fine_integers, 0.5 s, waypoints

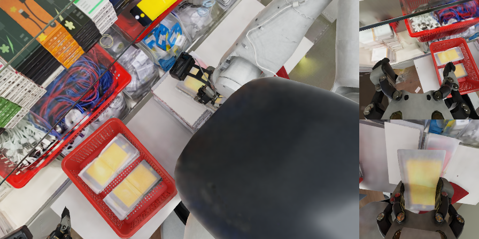R 303 -207 119, 31 6 -95, 19 -98 0, 81. L 359 334 224, 79 -25 -56, -29 -96 1, 120. Camera 169 49 1100, 13 -14 -98, -74 -67 0
30273,-20720,11936,-30590,-2930,-4901,8086,35938,33370,22413,26279,-3882,13832,12020

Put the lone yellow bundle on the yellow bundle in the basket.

28783,-4644,11937,-27554,-11541,-4286,4004,35938,33370,22413,26279,-3882,13832,12020
